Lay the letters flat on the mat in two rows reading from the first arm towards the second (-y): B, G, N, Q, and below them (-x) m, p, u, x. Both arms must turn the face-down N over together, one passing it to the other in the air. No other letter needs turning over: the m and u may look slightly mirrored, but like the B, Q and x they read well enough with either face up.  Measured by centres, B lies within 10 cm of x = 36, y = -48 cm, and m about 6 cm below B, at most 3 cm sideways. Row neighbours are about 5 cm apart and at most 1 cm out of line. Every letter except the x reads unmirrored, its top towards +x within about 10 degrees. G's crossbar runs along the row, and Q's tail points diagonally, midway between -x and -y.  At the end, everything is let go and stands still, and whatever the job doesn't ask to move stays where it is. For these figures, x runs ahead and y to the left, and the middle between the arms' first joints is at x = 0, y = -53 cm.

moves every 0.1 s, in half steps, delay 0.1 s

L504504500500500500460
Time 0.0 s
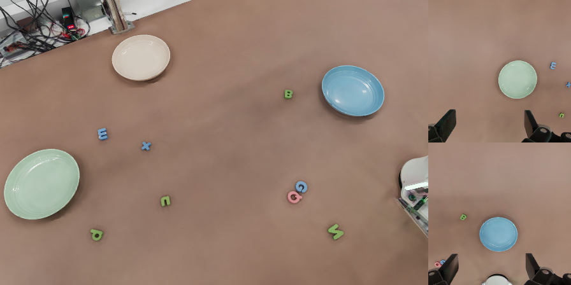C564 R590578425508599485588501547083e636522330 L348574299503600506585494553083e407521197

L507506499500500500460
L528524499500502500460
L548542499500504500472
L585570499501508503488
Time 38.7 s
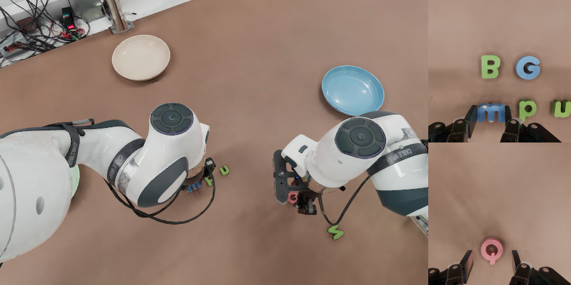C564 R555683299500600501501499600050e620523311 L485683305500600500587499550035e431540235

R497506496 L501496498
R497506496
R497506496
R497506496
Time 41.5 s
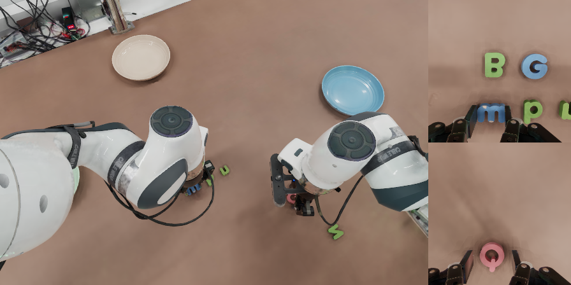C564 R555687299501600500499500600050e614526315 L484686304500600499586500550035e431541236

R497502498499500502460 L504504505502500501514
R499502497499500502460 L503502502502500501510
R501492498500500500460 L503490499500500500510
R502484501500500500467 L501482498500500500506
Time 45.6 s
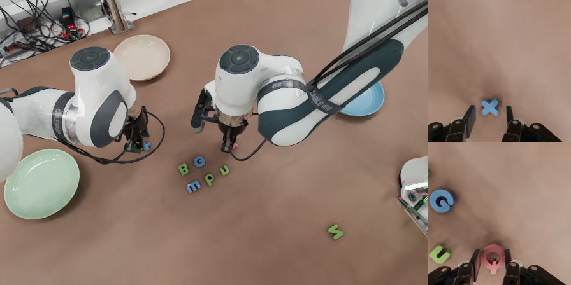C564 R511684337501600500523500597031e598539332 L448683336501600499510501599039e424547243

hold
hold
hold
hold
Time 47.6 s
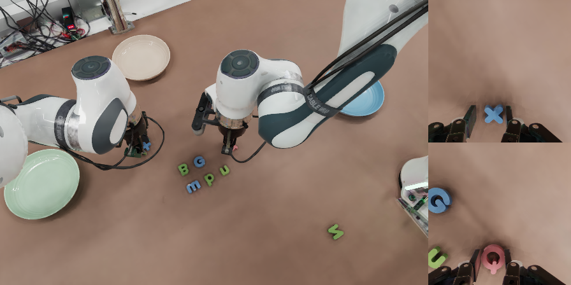C564 R510687337500600500522500597041e596541333 L447687335501600500510500600023e424548244

R496482500500500500508 L503478511501500503477
R501466498 L502464505499500502477
R508450498 L497452501497500501477
R529438482499506497500 L497440494
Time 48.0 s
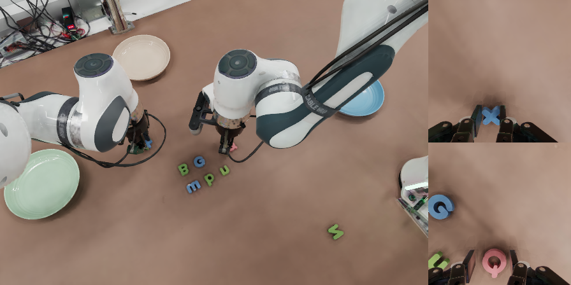C564 R508685337499600500523500597045e597540332 L448685338500600501510499600023e425548243

R550428468499510497500 L500432488496502503490
R588432437497522496500 L521438482495510502490
R624440413497530496500 L544450474495518502490
R658454393498538495506 L588466464496538500490
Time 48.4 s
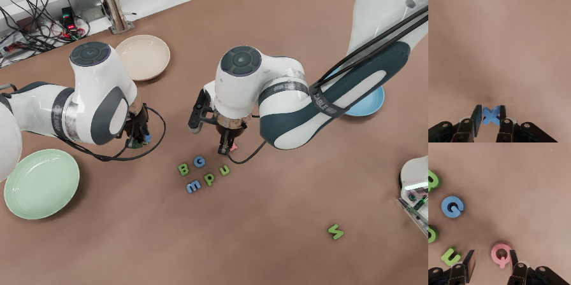C564 R514680329499600500532500595045e602535327 L452678338500600502514498599023e426546241

R672464383499542497506 L623478459496552500490
R679472380501546498505 L654486453496566503490
R681474383500546500500 L669490454497574505490
R678476388502546501500 L676498458497580505490
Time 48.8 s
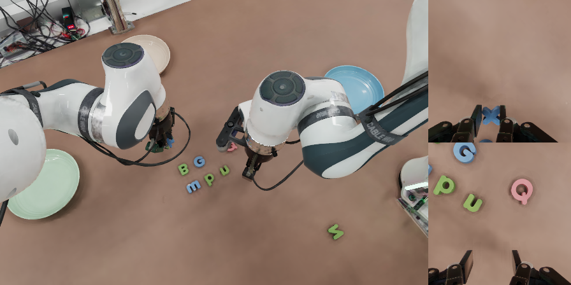C564 R535678309501600498552501585051e613527317 L477676331502600501543498590023e432546240

R677478395503546502500 L679510466497582505490
R674486400504548500500 L671524471497580505490
R672494403506548501500 L665532479498576503490
R664504410506546501500 L638536487498566503490
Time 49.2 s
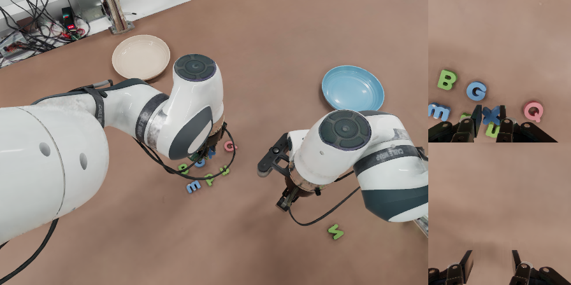C564 R554679292502600497568501573051e623523308 L502678325501600501571498570023e440550242

R657512418507544504500 L611534493498556503490
R634516439507538504500 L567526503498538503490
R612518459507532504500 L534518509498526503490
R575514489507524504500 L507506513498516503490
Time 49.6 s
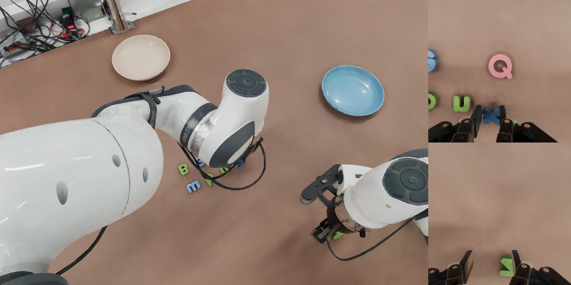C564 R575683274501600498582500557051e630521300 L519684322502600500585498553023e447558245

R548510508505516503500 L493496512498510503490
R527504522505510503500 L490490510500508504490
R518500526505506503500 L489488508499506506490
R515500527505504503500 L488490505499506506490
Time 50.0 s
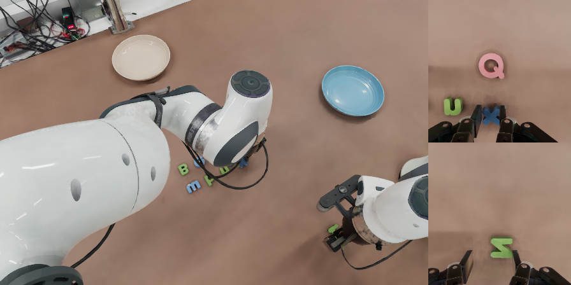C564 R578683273501600498584500554051e631521299 L519685323502600500585498552023e448560245

R515500527506504501500 L489490503497506505490
R515500527 L494492503
R514500528 L496494503
R512498527
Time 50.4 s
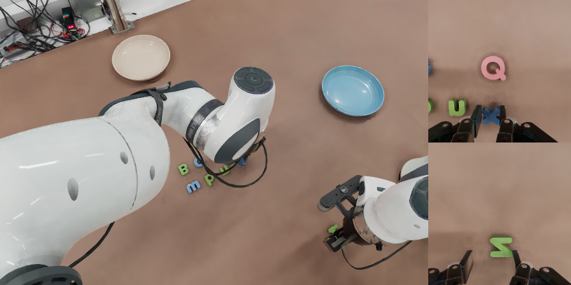C564 R579684273501600498585500552051e632521299 L518683324499600500586501550023e448560245

R505496523
R500494516 L501504498
R497492510 L503504499
R498494503
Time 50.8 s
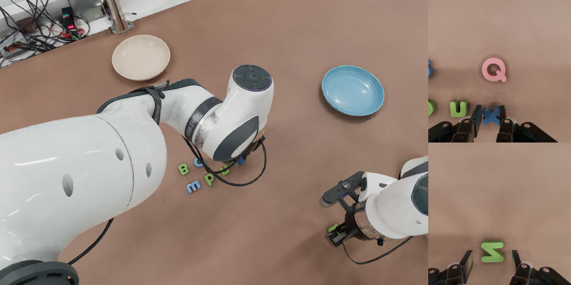C564 R580684276500600500585500552051e633521298 L518684324500600499587501550023e447560246

hold
hold
R503502495
R503502495
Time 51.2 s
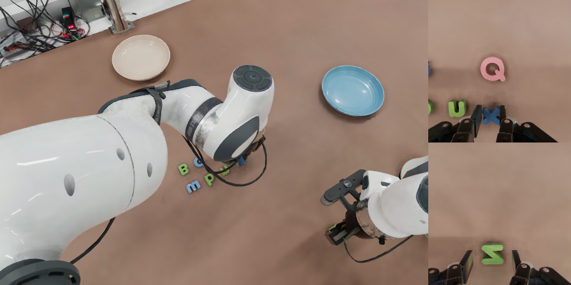C564 R580683277499600501585500552051e635520298 L518683324500600499587501550023e447561246

R503502495
R503502495
R503502495
R503502495
R503502495
R502502497
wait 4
R497510496 L499506502
R497518496497500498500 L499512506
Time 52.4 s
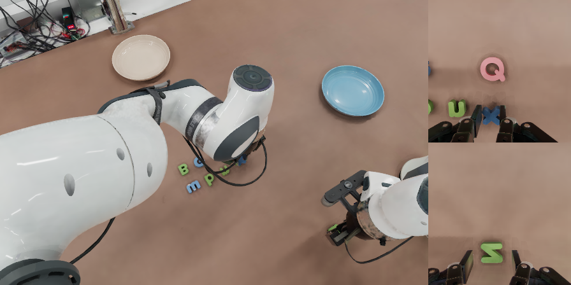C564 R580683277500600502585499552051e634520298 L518684324500600499587501550023e447561246

R497524496 L498518508
R497528494 L500522509
R494526490493498501500 L500520509
R493522487491500500500 L500516509
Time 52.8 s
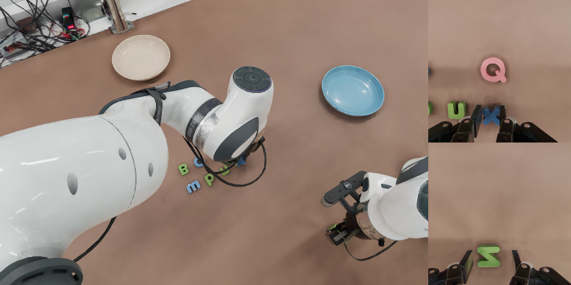C564 R581686278500600503585498552051e629521301 L517686324499600498587501550023e448562247

R493516487491500500500 L501510510
R493510484491498500500 L501506510
R494506483493498501500 L501504510
R494504485495496502500 L501504510
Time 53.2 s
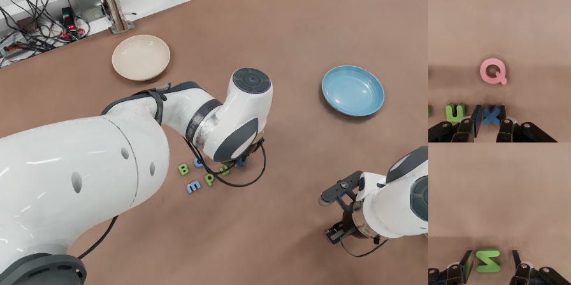C564 R580687278501600502586498551051e625522303 L517686324499600498587501550023e448562247

R496504486495496502500 L502504508
R497504489 L502504505
R499504493496500500460 L503502504503500499514
R499502497497500501460 L503502502503500499514
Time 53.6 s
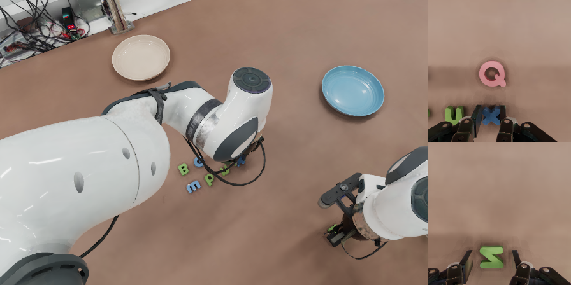C564 R580687276500600500585500553049e624522303 L517687325499600499587501550023e448563247

R497492501500500500460 L502492501503500499514
R498482503500500500467 L500484500501500498507
R497464505500500500469 L498466499
R499448511503496504469 L497450498
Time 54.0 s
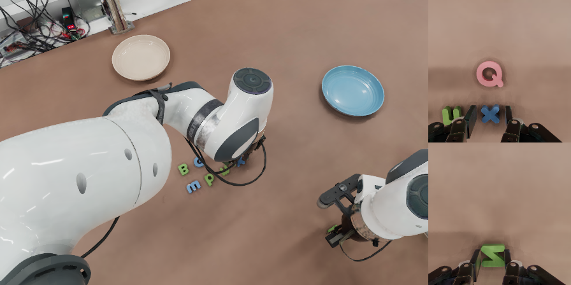C564 R580687274502600496586500550031e626522302 L518686326500600500587500550037e448562247

R485428526503502511469e662482439 L490432497504500493500
R473410533502506517490 L482420492505500487500
R446406548496520528490 L467418489512500475500
R429410561488530534490 L453422481516500463500
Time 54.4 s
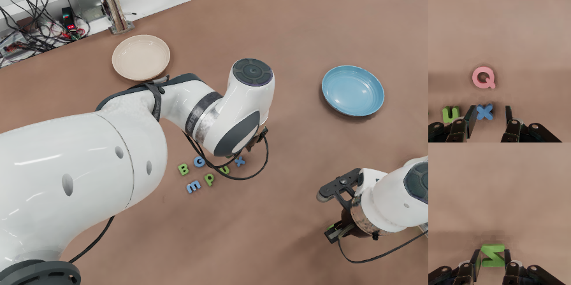C564 R575679277497600494589505545031e636520298 L519678330504600506587493549037e445558245

R419422576479540538490 L437432474518498455510
R412434581471546541490 L425438466520498452510
R407442581463548541490 L422440464522498448510
R399446570459548541490 L425442463524498449500
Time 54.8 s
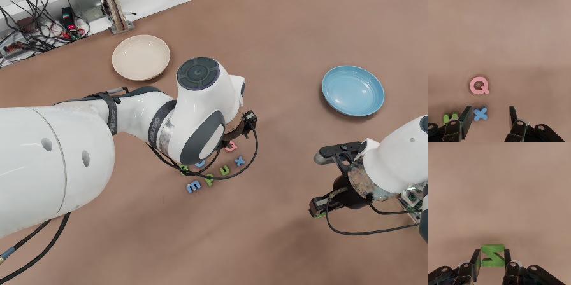C564 R562670289476596486594526521031e644519301 L513669333530594518582465545047e431550243

R383444563450550541490e473500536 L426442464525498450500
R366440565445554542490e468500533 L429444467525498450500
R351438566437552543490 L434446470526498448500
R346438572435550544490 L441448479526498446500
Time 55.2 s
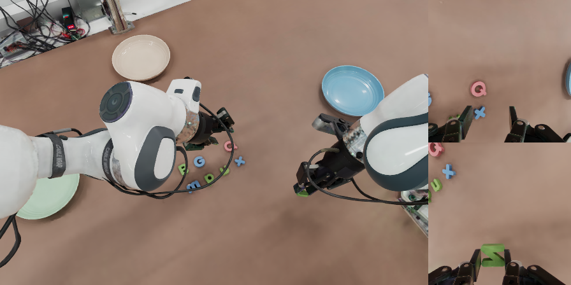C564 R548663300456585473590543488031e641519306 L503660333552580531570439538047e408549242

R354440570437544540490 L450450486527498444500
R363444561437540536490 L459446491528498440500
R367444554436536533490 L465440492530500437500
R364442555433534534490 L470434492530500434500
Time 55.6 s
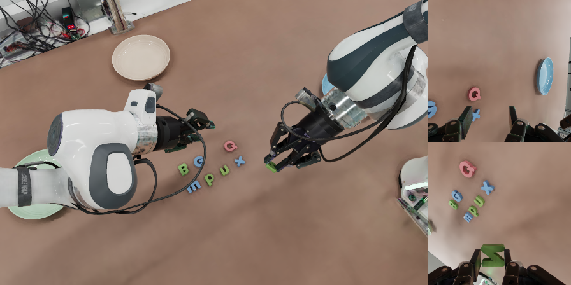C564 R528655314433563460574546451031e632520313 L492655333570557542551418527047e378568242

R363442557430532532490 L469424494531500432500
R360440562426530530490 L468414496533500432500
R358440566425528527490 L468406496533498432500
R356438566425524527490 L470400492533500432500
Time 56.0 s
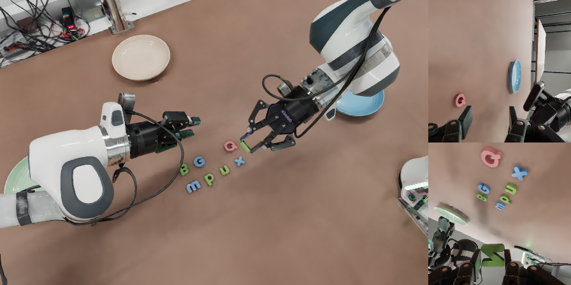C564 R514650324422541453561534428031e621524320 L486652335581534547531406516047e360595236

R358438566425520527490 L474402490529500439500
R362438563427516528490 L476402494527500447500
R378442556438512525490 L485410494521500462500
R394446547446508523490 L495416488517502473500
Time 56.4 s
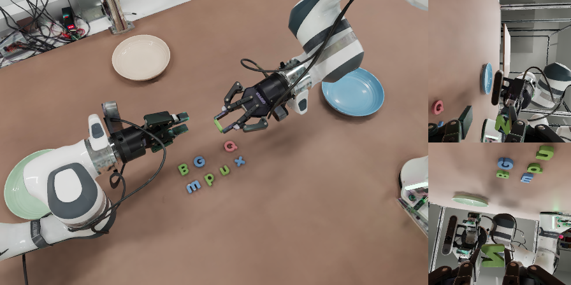C564 R497644335415514449552507415031e606533329 L482647336585509551507400505047e352620226

R418450528464506519490 L500424484512504482500
R438450513475506516490 L502432485510504487500
R453450502485506515490 L500446484508504490500
R464446494490504515490 L501458482504504493500
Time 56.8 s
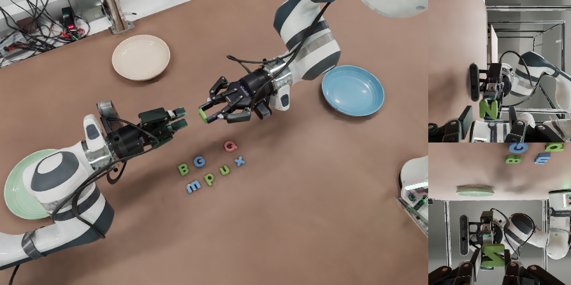C564 R491645339415507448552499414031e599539333 L482643337586503551503400501047e352621225

R472446493494504515490 L502462480503504495500
R473448494494506515490 L502462480501504494500
R475450495494506515490 L503462479503504495500
R475450495494506515490 L501466482
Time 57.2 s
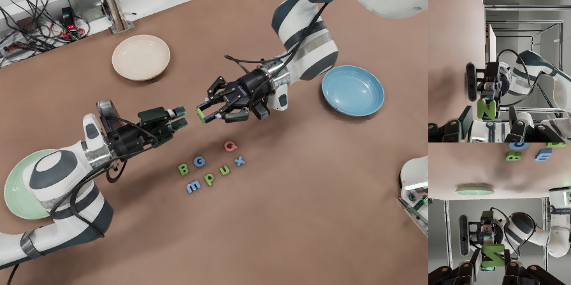C564 R490643338414504449551498414031e599539333 L482640336586501551500400501047e352621225

R480458496496504511490 L499476481
R488470498501502507490 L501486482
R496480500 L501496487
R502488501 L500502491
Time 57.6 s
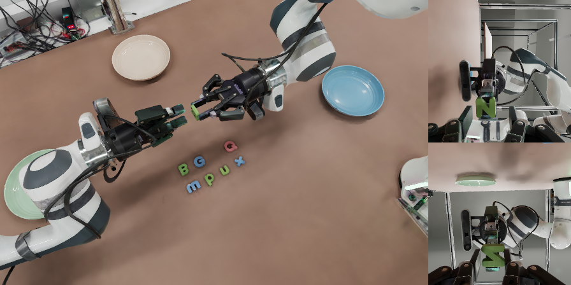C564 R487639338414500450550499414031e599539333 L482637334587499550499400500047e351620224

R504492500 L499504497
R505496498 L500506500
R506500497 L499506502
R506502497 L499506502
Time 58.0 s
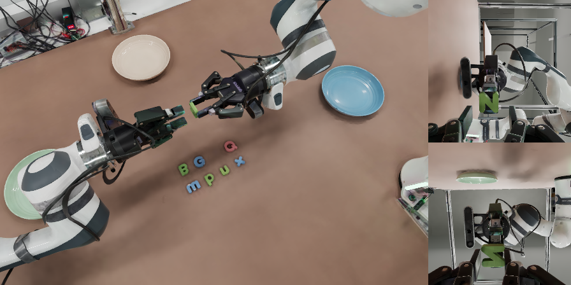C564 R487638338414500450550499414031e599538333 L482637334587499550499400500047e351620223

R506504497 L499506502
R505504496 L502506501
R504502497 L502506501
L502506501
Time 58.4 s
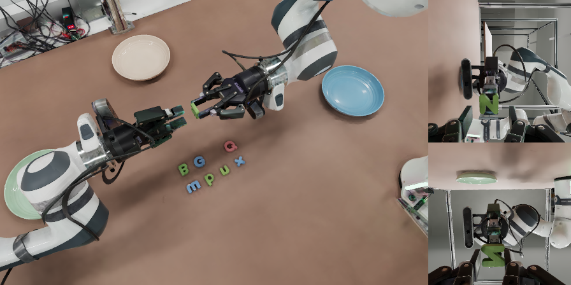C564 R488638338414500450550500414031e600538333 L482637334587500550500400499047e351620223

L502504501
L503502502
hold
hold
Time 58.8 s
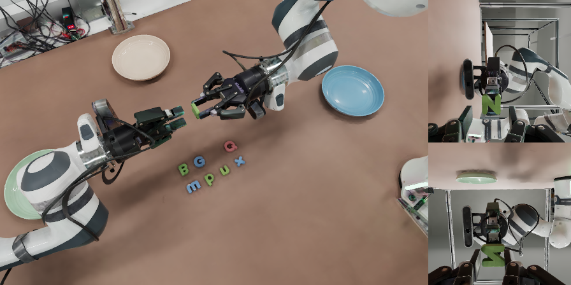C564 R488638338413500450550500413031e600538333 L482638334587500550500400500047e351619223

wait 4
L498500503
L507502508
L516506513
L526506519
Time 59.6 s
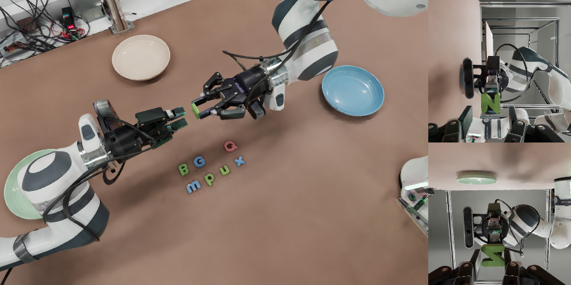C564 R488638338413501450550500413031e600538333 L483638334587500549500400501047e351619225

L534504526
L534500530
L529498530
L518498526
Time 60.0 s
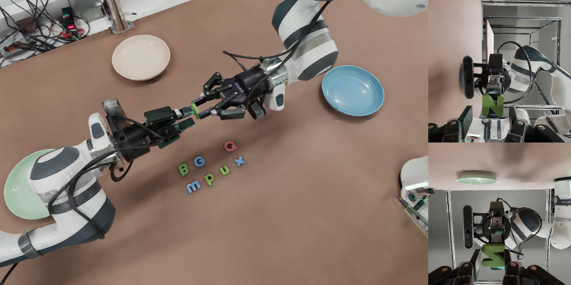C564 R488638338413501450550500413031e600538333 L488639336587501549500400501047e354619229

L507500520
L498500515
L495500513
L496500511e502486508
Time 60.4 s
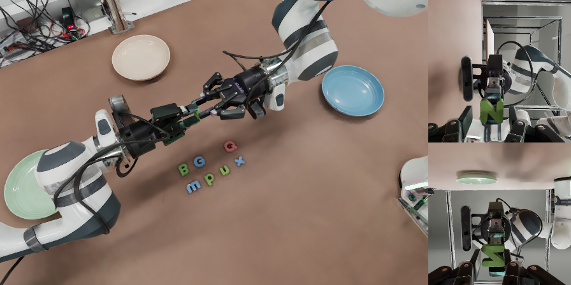C564 R488638338413501450550500413031e600538333 L489639337587501549500400502047e356618231

L497498510e502482508
L498496508
L501494507
L503498504501500498460
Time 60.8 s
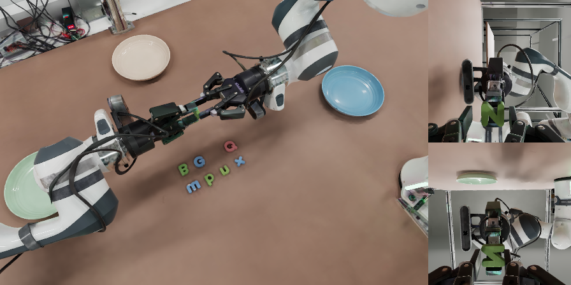C564 R488638338413501450550500413031e600538333 L489639338587501550501400500046e356617232

L502500501500500496460
L501500498500500496460e500484504
L499500497499500497470e498484503
L499500497499500497471
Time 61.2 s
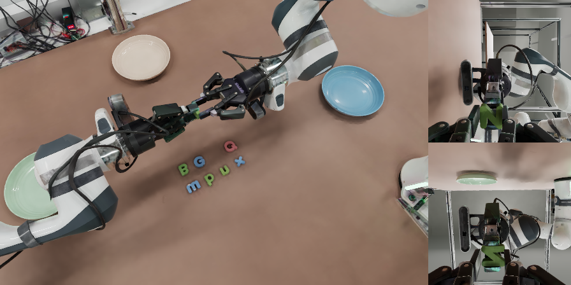C564 R488638338413501450550500413031e600538333 L489639338586500550500400500028e356616232

L500500500500500500471
hold
hold
hold
R499500502500500500516
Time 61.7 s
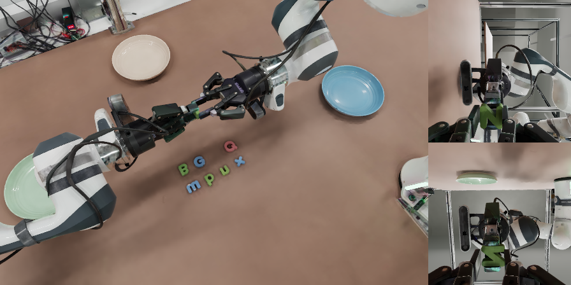C564 R488638338413501450550500413031e600538333 L489639338586500550500400500028e356615232

R499500502500500500516 L501500498
R503500504500500500516 Le500480504
R506500506500500500509 Le499472506
R527498517 L499502502501500503490
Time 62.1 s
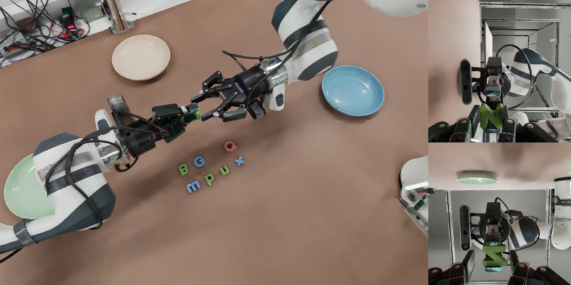C564 R488638338413501450550500413046e600538333 L489638338586499551498400500028e356614233

R548494529 L499506502499502506490
R584488547 L503514499493502512490
R618480556 L506522494488502518490
R643470563 L509536491481500531490e521414532
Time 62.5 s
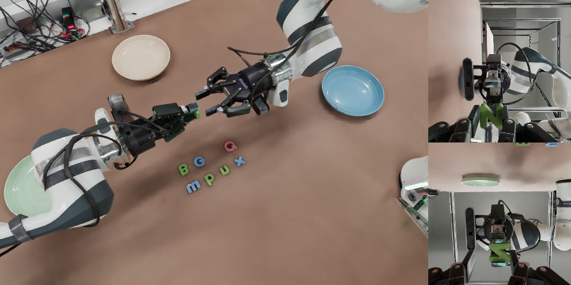C564 R494639344413502451549500413046e603536334 L489639338587502550502400500028e357608235

R656466568 L512548491473500540490e536392543
R657464564 L515550490472500551490
R651464558496496503500 L516552491469500556490
R628468541496496503500 L516554491466500557490
